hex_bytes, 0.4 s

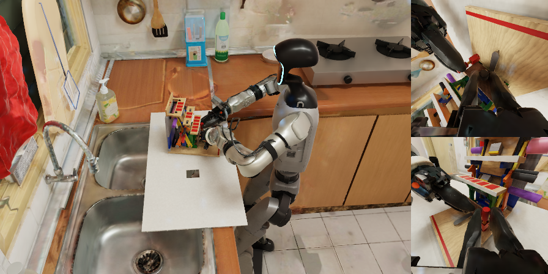R -9 856 1104, -77 15 -62, -63 -1 78, 13. L -8 870 1049, -38 62 68, -10 71 -70, 15. Camera 919, 0 64 77, 100 0 0

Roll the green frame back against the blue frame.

7DA7F7802800800800FFF800800800800800800FFF
